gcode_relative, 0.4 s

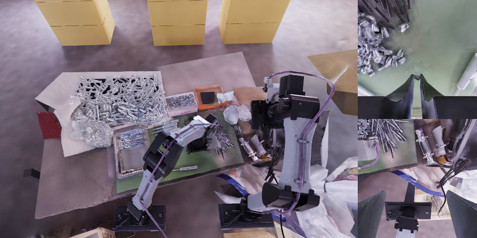R 269 -273 312, 44 1 -90, 1 -100 -1, 87. L 292 1 23, -4 3 -100, -99 -10 4, 8. Camera -105 46 986, 52 1 -85, -2 -100 -2

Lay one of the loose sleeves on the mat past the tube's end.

T2 G91 G1 X0.2 Y0.2 Z-0.5 A-0.1 B-0.1 C0.2 S2.5
